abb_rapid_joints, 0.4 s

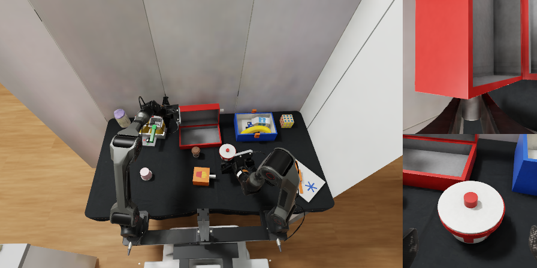R joints 49 105 -14 38 -58 -6, 285 -149 77, 84 20 -51, 25 -97 2, 99. L joints -10 129 -102 -27 37 101, 551 151 124, 49 -36 -80, -86 -5 -50, 16. Camera -199 -4 1042, 55 1 -83, -3 -100 -3
T_ROB_R: MoveAbsJ [49.2,105.4,-14.0,37.9,-58.2,-5.7], vmax, fine, tool0;
T_ROB_R: g_MoveTo 99.4;
T_ROB_L: MoveAbsJ [-10.1,128.8,-102.1,-27.2,36.7,101.2], vmax, fine, tool0;
T_ROB_L: g_MoveTo 15.9;

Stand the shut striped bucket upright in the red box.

T_ROB_R: MoveAbsJ [43.2,113.3,-21.1,31.4,-59.3,-4.9], vmax, fine, tool0;
T_ROB_R: g_MoveTo 99.7;
T_ROB_L: g_MoveTo 0.0;
